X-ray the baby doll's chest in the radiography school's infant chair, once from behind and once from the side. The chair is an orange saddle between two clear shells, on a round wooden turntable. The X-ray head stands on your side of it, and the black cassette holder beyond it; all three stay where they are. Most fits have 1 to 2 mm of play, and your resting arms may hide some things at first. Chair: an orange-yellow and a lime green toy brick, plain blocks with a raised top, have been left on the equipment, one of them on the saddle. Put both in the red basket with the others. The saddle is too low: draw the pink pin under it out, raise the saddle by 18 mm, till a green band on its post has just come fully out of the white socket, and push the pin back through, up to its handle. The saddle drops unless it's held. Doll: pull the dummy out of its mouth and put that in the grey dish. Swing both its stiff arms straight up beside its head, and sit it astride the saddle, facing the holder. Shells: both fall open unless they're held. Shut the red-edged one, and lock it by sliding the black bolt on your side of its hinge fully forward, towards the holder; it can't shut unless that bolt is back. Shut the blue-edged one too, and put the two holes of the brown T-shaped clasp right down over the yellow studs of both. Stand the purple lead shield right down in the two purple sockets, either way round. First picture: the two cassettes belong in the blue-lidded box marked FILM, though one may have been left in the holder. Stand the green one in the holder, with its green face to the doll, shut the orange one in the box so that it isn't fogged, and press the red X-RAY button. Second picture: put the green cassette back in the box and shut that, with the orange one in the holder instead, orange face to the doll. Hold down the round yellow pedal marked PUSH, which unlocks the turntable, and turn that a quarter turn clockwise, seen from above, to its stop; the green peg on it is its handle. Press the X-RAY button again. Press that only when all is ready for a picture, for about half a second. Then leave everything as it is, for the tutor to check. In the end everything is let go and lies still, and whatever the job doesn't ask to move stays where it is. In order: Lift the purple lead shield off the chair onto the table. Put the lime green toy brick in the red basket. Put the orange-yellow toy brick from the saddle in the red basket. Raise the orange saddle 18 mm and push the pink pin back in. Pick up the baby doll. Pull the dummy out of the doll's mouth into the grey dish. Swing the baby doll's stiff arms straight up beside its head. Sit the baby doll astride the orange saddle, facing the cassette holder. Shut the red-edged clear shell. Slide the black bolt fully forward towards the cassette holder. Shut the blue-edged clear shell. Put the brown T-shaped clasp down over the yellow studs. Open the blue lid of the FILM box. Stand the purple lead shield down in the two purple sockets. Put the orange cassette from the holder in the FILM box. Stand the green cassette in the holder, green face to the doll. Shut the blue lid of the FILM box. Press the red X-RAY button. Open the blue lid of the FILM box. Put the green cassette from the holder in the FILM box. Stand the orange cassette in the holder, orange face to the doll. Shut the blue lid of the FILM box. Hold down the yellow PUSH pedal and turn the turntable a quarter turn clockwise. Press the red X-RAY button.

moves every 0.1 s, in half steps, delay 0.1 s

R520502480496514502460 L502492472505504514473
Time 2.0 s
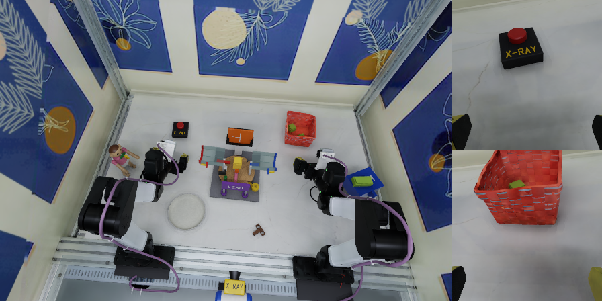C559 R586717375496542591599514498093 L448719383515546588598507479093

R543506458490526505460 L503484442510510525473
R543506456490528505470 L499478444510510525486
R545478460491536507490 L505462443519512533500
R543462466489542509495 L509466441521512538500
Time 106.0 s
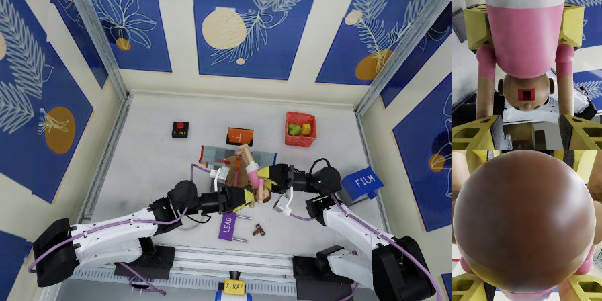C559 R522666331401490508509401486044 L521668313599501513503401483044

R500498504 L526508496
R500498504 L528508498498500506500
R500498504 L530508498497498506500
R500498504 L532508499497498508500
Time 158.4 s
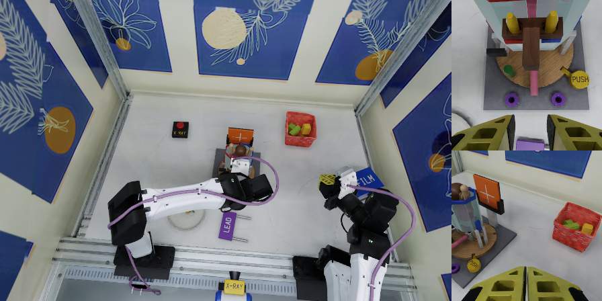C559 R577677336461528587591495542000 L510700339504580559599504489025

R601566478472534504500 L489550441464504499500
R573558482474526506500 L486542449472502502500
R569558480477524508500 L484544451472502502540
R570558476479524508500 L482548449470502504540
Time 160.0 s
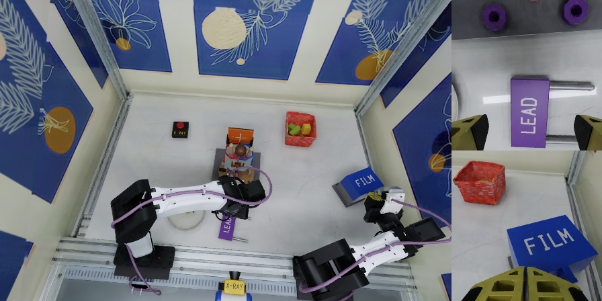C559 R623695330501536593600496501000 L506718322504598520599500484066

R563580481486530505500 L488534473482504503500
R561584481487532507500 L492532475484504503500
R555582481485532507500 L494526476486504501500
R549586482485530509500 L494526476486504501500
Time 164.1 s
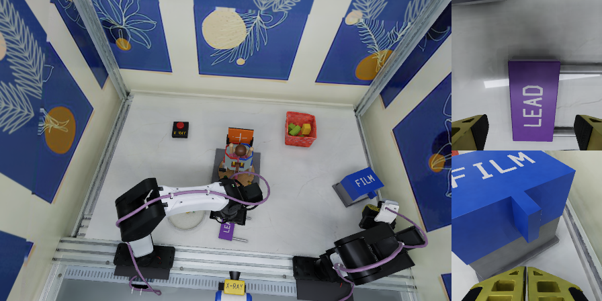C559 R635720329517543589598501480000 L505725316501600507598500482066

R516514545500504500500 L506540503
R519510531500508500500 L512526505502500494500
R524500518500510496500 L515520507503500494500
R515470511498510498500 L515516507502500494500
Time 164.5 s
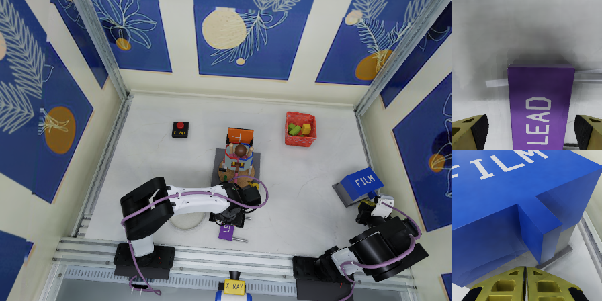C559 R634723334514543589598504483000 L504731316500600506598501481066

R501452512494508504500 L510516505
R502428522496508500500 L508512503
R504424530496510496500 L508510503
R510444525496512498500 L506508503
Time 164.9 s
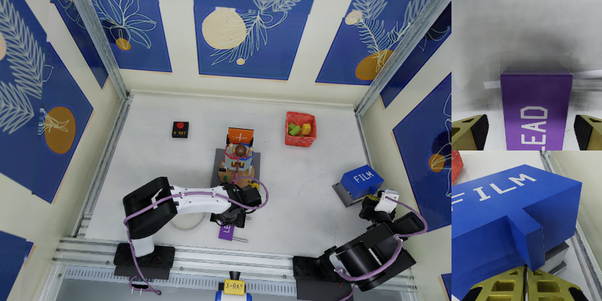C559 R634714337515542589598501483000 L505733316501600507598501481066

R509450533496516498500 L506508503
R508446544496518496500 L506508502
R509452537498516496500 L504508502
R506454546500516496500 L504506502
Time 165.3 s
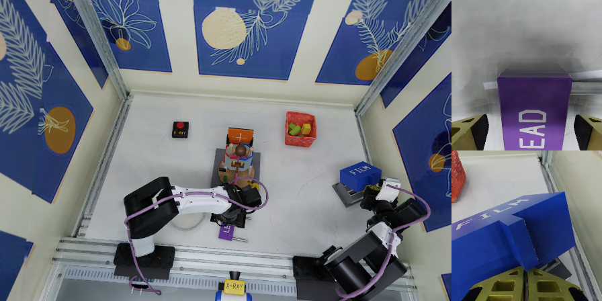C559 R633706343517543589598499482000 L505734317501600507598500481066

R500462554500516498500 L504504502
R502466548500514498500 L506502502
R500474554502516498500 L504502502
R503478562504516498500 L504502502
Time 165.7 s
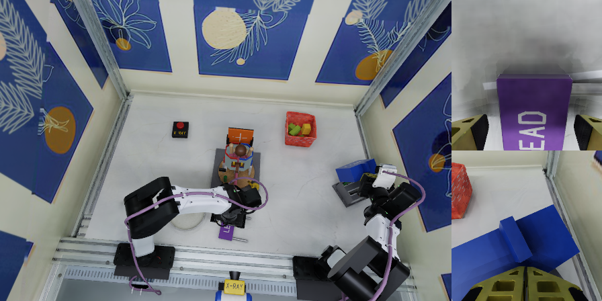C559 R629700351517543589598498482000 L505735317501600507598500481066

R503478558506514498500
R499486560506512498500
R499490558508512497500
R495490563510510497500
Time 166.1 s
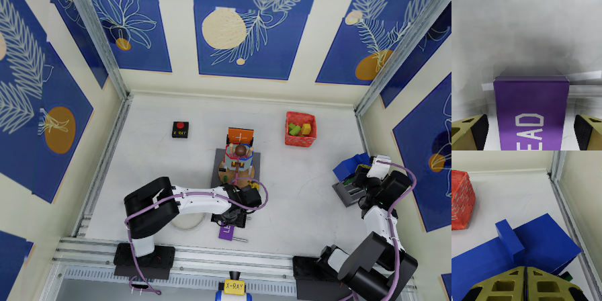C559 R626699360517543589598499482000 L506735317502600507598499481066

R506488544510512497500
R507494536508512497500
R507496532506510498500
R505500534504510498500
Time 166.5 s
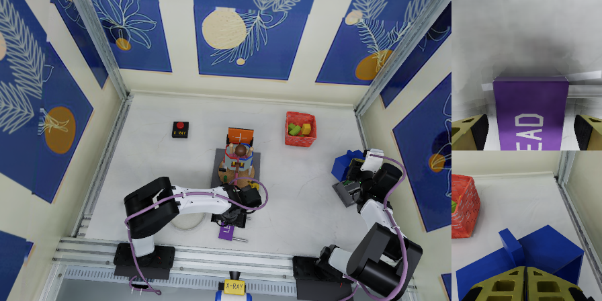C559 R623701366516542589598500483000 L506735317502600507598499481066

R504502530504510498500
R506500526504510498500
R506500522504510498500
R508500521504510500500
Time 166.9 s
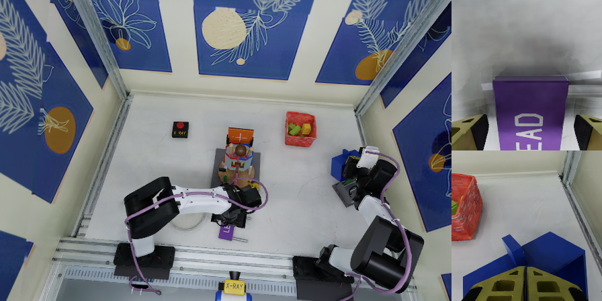C559 R622703369515543589599500483000 L506735317502600507598499481066

R508500521504510500500
R508500521504510498500
R509494517506510498500
R511490515508510495500
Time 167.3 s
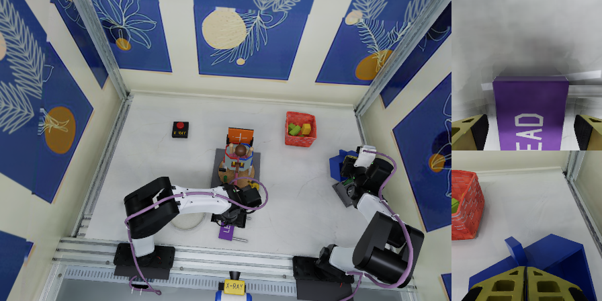C559 R620705371514544588599501484000 L506735317502600507598499481066

R511490513506510496500
R511490513506510496500
R513490513506510496500
R513490513506510498500
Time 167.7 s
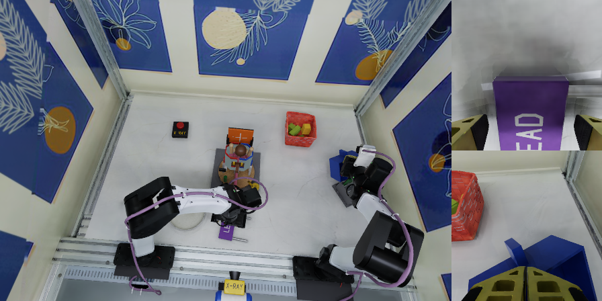C559 R620705371514544589599501483000 L506735317502600507598499481066

R511490509506508498500
R511490507504506498500
R506490503
R504490504
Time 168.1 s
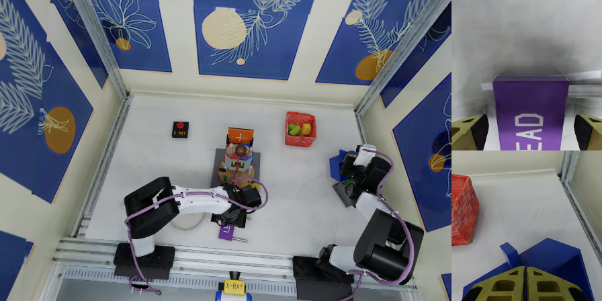C559 R622705372518543588598501480000 L506735317502600507598499481066

R500490504
R500490504
R498492502
R498494502
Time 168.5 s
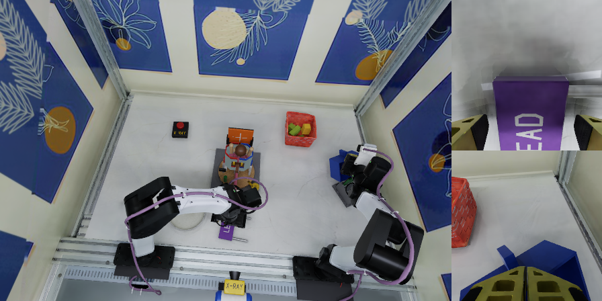C559 R622704373519543588598500479000 L506735317502600507598499481066

hold
hold
hold
R484474495500494500500 L500500500500500500460
R469450489500490498500 L498500500500500500460
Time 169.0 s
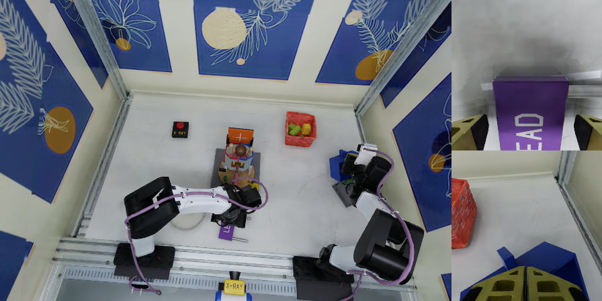C559 R622703373519542589598500479000 L506735317502600507598499481058

R445440492498478496500 L500500500500500500476
R426446498494468497500 L500500500500500500476
R418472501488464499500 L500500500500500500476
R415496497482462499500 L494472498
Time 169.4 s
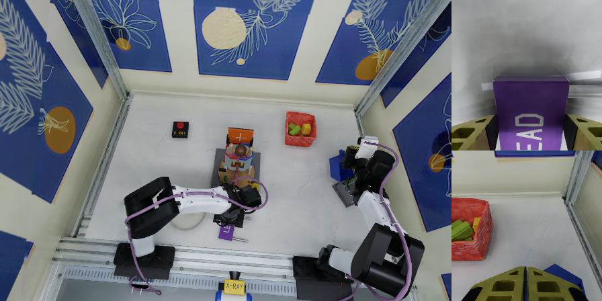C559 R617692374515537592599498485000 L506735317502600507598499481049

R417504493482462499500 L488442495
R419498493484462497500 L481414494
R437498489486470497500 L486410495
R429494490488466497526 L510400505507508491490
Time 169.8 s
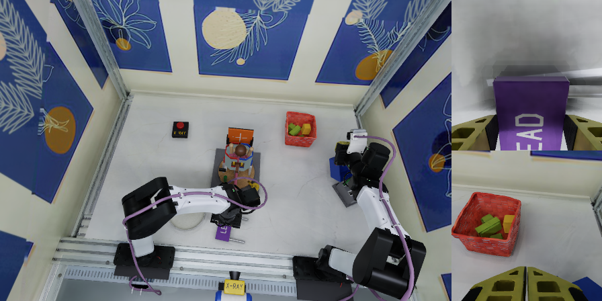C559 R606689377500541591600496502000 L503733316498600505598503481049

R419492491488462497526 L525402510513514489490
R421492492488462497517 L525414510513516491490
R415492495488458497500 L523426514519522488490
R411500495484456495500 L520436520527530488490
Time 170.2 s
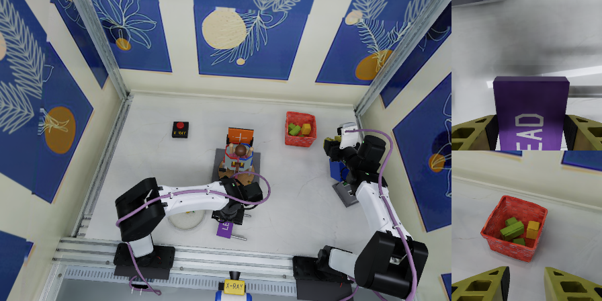C559 R595684378485543589598493520025 L504723317501600507597500477049

R419512493482460497500 L520444520529530488490
R415520493480458498500 L522448520533534487490
R413526489480456496500 L522452520537536485490
R423526490480460498500 L522456520535530485490
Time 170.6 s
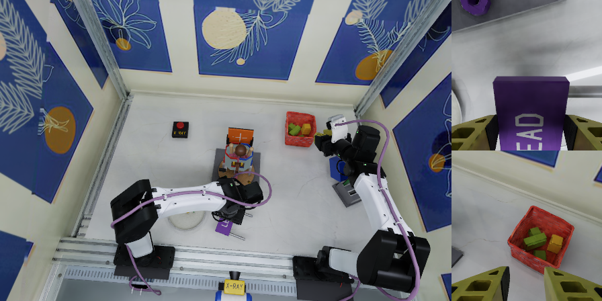C559 R583680381470545584592491538025 L505720318504599514593501464049

R417524489482458495500 L522454522537532485490
R415524489482456495500 L528452526539534483490
R423526486482460497500 L528454524537530483490
R418528485482458497500 L530450524539532483490
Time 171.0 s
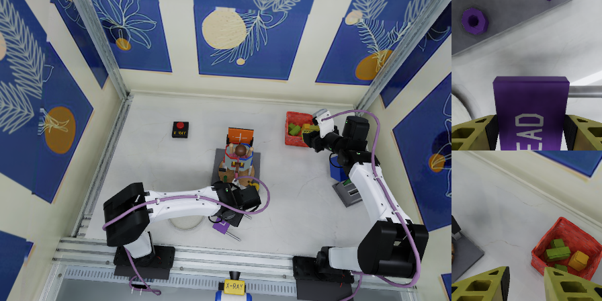C559 R571679383456548576583489555025 L505719319507597523587505451049

R416532483480456496500 L532448525543532482490
R424532482482460495500 L532450523539528483490
R420534480482458495500 L532446525541528485490
R418538479480456496500 L536444527545530484490
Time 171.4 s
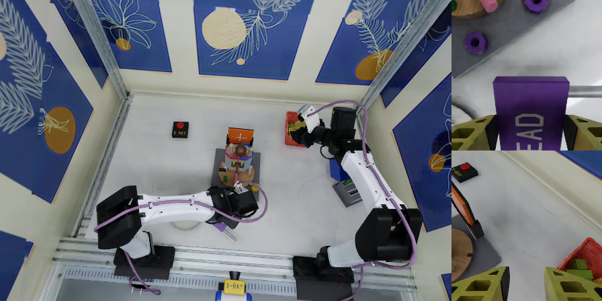C559 R559679385445552566571488569025 L505718321513594532579510439049

R428534482480460496500 L532444523541526483490
R424538480480458496500 L532442525543526482490
R422538478478454496500 L534436527547528482490
R430538478480460498500 L534438525543524482490
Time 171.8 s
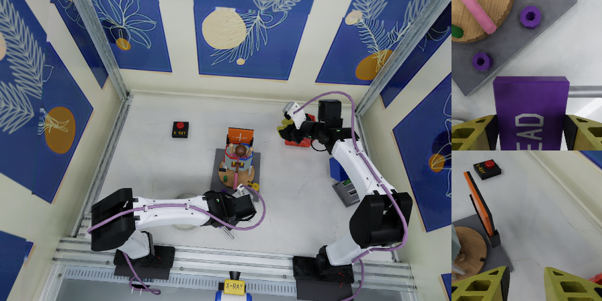C559 R548680387436555553557487581025 L506717322518589542569519430049

R432540478478460498500 L536436525547526484490
R438540475478462496500 L537432529551526484490
R438536479478462496500 L537428529557528487490
R440540475478464496500 L537422531561528487490
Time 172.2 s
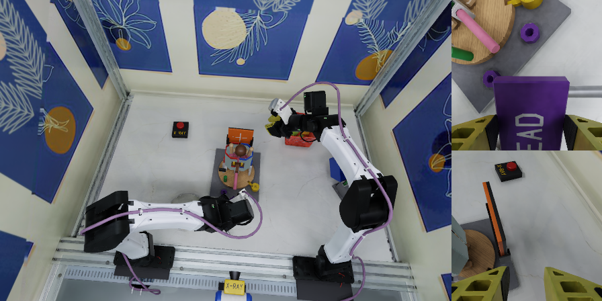C559 R537681390430558541542487590025 L507716324523583551558531424049

R447542468476466496500 L539418531563526487490
R453544468476470498500 L537416531565524487490
R461542467476472498500 L537412531565522489490
R465540467476476498500 L537408531567520488490
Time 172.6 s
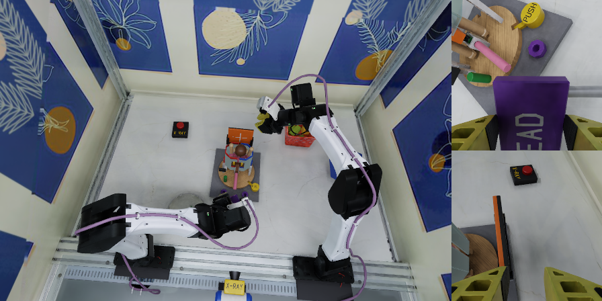C559 R528683392427560531529487595025 L508715327529571564542550425049

R471536466476478498500 L537404531567516488490
R477534466478480500500 L535402529567512488490
R485534463478484500500 L532398527567508490490
R489534463476486500500 L528400528566504493490
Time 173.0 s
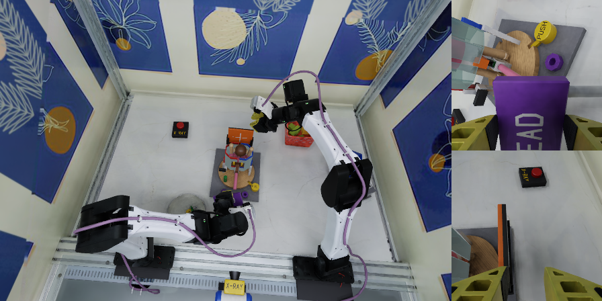C559 R524684393425562525522488597025 L509712330534556576528571435049

R493532464478490500500 L524404526566500495490
R493530466478490502500 L520412524564496499490
R495530464478492502500 L518420521560490503490
R497530466478492502500 L516420521558486503490
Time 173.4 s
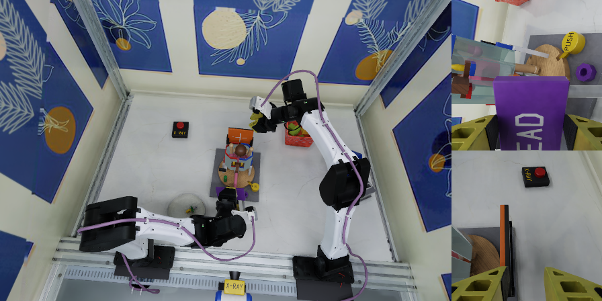C559 R523684393425562523520488597025 L511707333535539585519586453049

R497530466478492502500 L514420519554482502490
R497530466478492502500 L507422517552478502490
R498528470480494502500 L508428519546474502490
R500522476484496499500 L508436519542470503490
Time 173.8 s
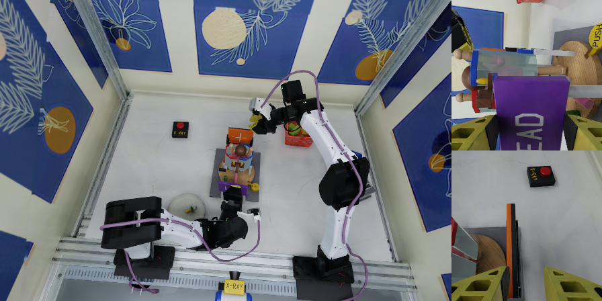C559 R523686391424563519518492598025 L513704336528519594504598479049

R501514484490498499500 L506454528531476491490
R501510490494498498500 L507460532522482478490
R500506496 L509458531515486467490
R500504498 L506454528511488463490
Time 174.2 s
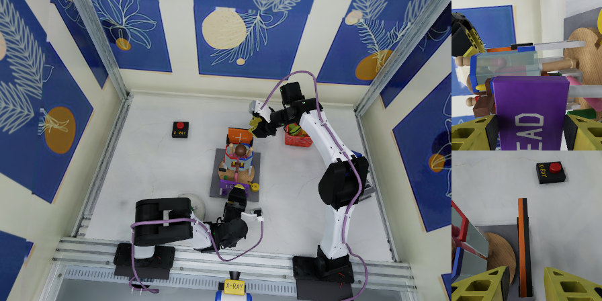C559 R523688388424564514517497599025 L514707340521510597492599492049

L509460517507492465490
L513466509508494469490
L515474507506496471490
L513478507506496475490
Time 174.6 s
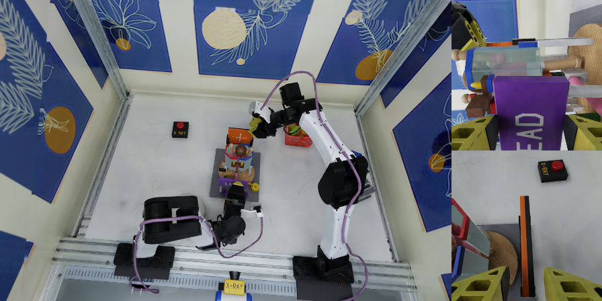C559 R523688388424564514516498599025 L514708342519507598496600494049

L513474507504496476490
L513474507504496476490
L515476507504498476490
L514474505504498476490
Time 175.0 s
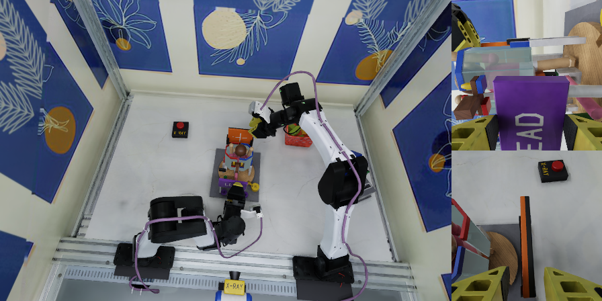C559 R523688388424564514516498599025 L513710343518507598495600494049

L514470505504498474490
L516462503506498471490
L516462503506498473490
L516464503504498474490
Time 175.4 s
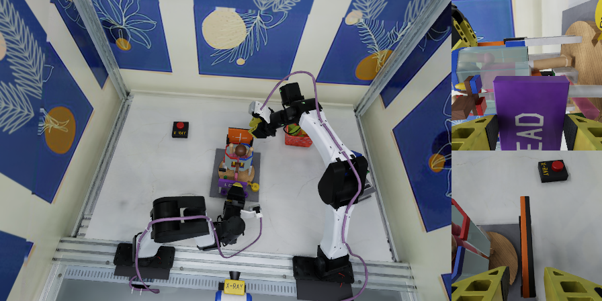C559 R523688388424564514516498599025 L513711343518507598494600494049

L516464503504498476490
L516464503504498476490
L514468501504500476490
L514474499502502480490
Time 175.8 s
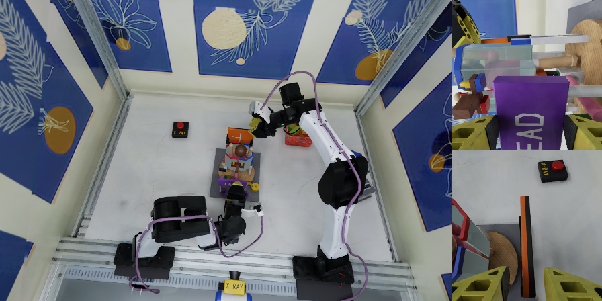C559 R523688388424564514516498599025 L513709344516505599498600495049

L508488497501504488490
hold
L498506496
L498506498
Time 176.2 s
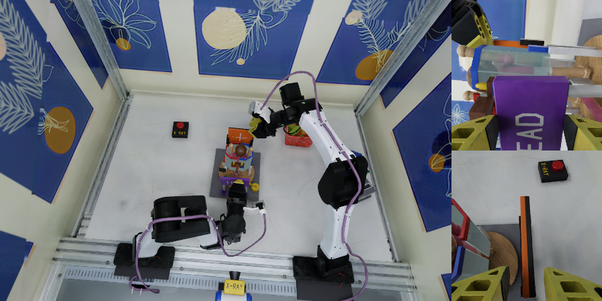C559 R523688388424564514516498599025 L515706344517502599508600496049

L496506498
L494508498
L494506498
L494506498
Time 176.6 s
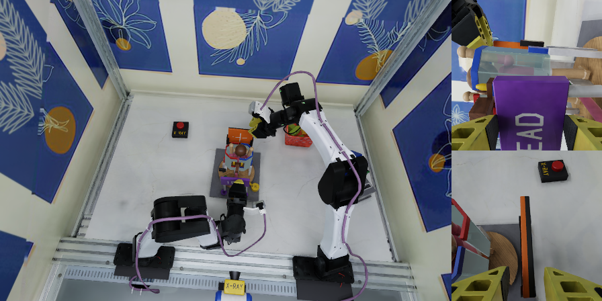C559 R523688388424564514516498599025 L515706344517502599507600496049

L496504500
hold
hold
hold
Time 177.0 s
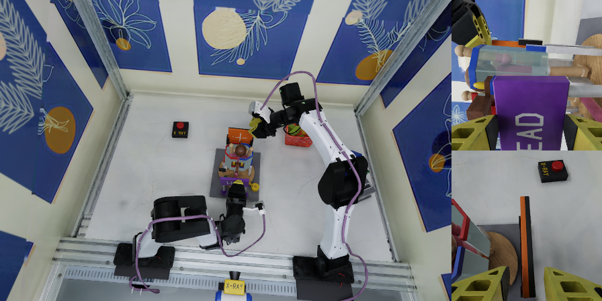C559 R523688388424564514516498599025 L515707344517503598507600496049

hold
hold
hold
hold
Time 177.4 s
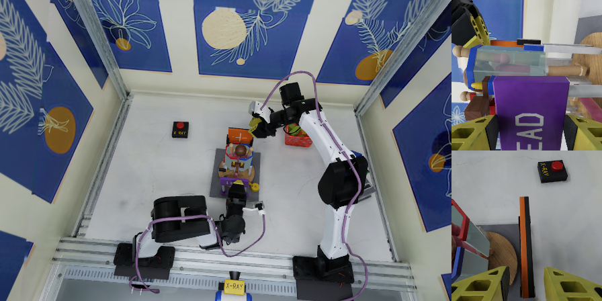C559 R523688388424564514516498599025 L515707344517503598505600496049

hold
R488510503500498500500 L502500496
R478518504498496500500 L503502494500502500490
R472524506496494500500 L503504494
R479524508 L502504494
R483526509 L503504494
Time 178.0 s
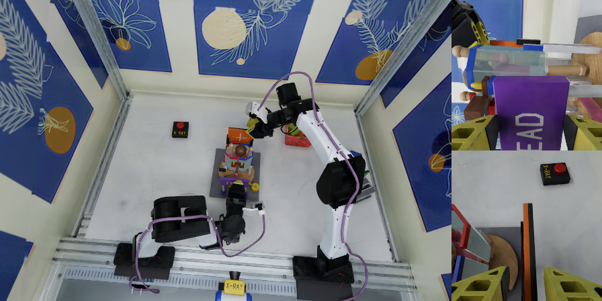C559 R520689388424564513514497599025 L515707344517503598505600496050

R487524507 L503504494
R485522507496498500500 L503504494
R483526507 L503504494
R483528507494498498500 L503504494
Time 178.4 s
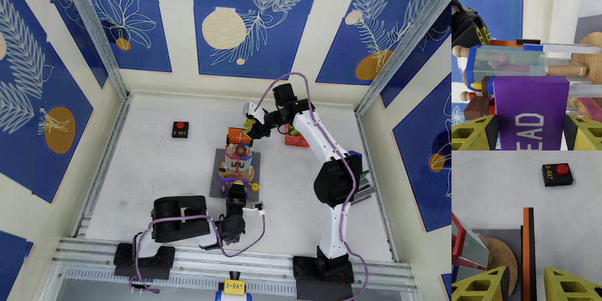C559 R518691388424564511513497599025 L515707343517503598505600496050

R483526509 L504506496
R487520509496498498500 L502506498
R493516507 L500504500
R498514506 L502504500
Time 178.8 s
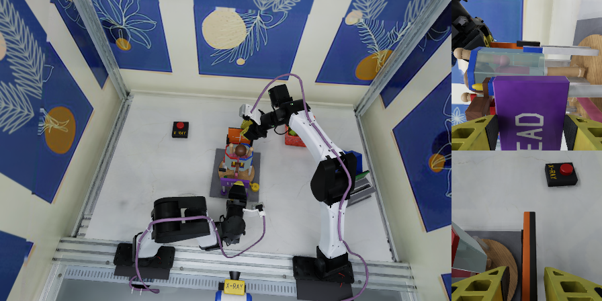C559 R515693388424564510511498599025 L515707343518503598505600496050

R500516502 L502504500
R500516502494500498500 L502504500
R502516502494500498500
R502512498
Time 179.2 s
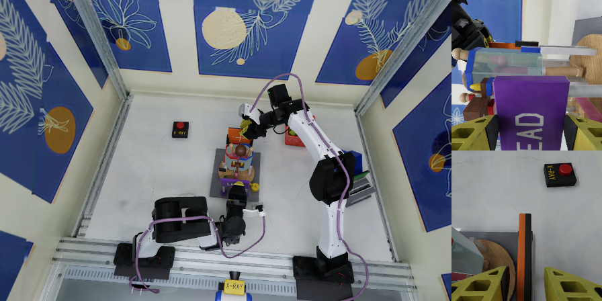C559 R515694390424564510511498599025 L515708343518504598504600496050

R504506496
R504500496
hold
hold
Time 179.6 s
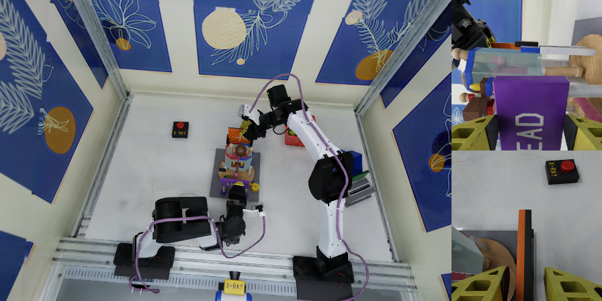C559 R515695389424565508511500599025 L515708343518504598504600496050

hold
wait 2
L502504500500500502490
L504510502498500504490
L506512502
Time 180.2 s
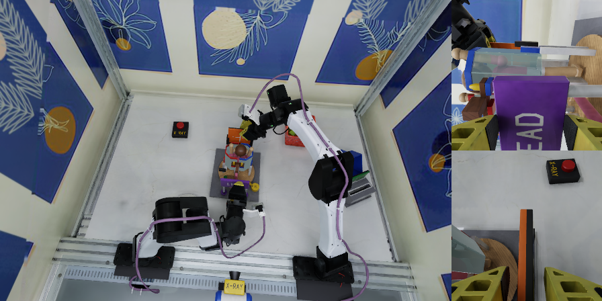C559 R515695389424565508511500599025 L515708343518504598504600496050

L508514501
L508518501499500508490
L506518502499500508490
L506520502499500508490
